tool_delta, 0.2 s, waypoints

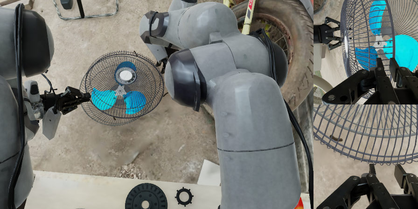R -44 951 578, -28 94 -17, -51 0 86, 36. L -317 863 408, 71 56 43, -47 83 -30, 16. Camera 989, -6 92 40, 100 6 0

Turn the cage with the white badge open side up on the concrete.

R496501508500501499499 L495492515509500501508
